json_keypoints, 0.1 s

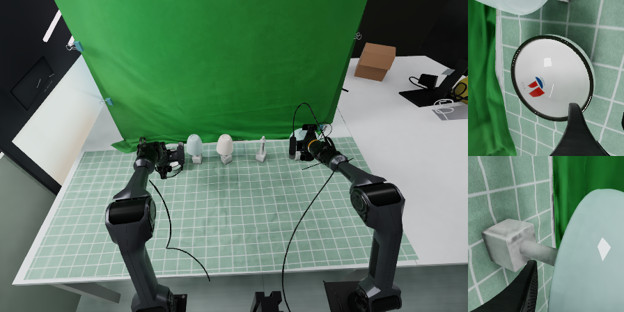R 592 -237 124, 82 -2 -58, 58 -3 82, 99. L 502 345 105, 45 4 -89, -89 -8 -45, 37. Camera -84 70 855, 64 0 -77, -3 -100 -2
{"right": {"points": [494.1, -234.7, 193.5, 557.6, -235.1, 75.5, 626.4, -238.2, 172.9]}, "left": {"points": [448.0, 339.6, 211.7, 477.1, 342.7, 91.9, 527.6, 347.2, 117.8]}}

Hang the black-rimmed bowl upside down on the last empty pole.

{"right": {"points": [484.3, -234.0, 199.9, 548.2, -234.1, 82.0, 616.9, -237.3, 180.1]}, "left": {"points": [450.7, 340.3, 199.0, 479.6, 343.3, 79.2, 530.2, 348.0, 105.0]}}
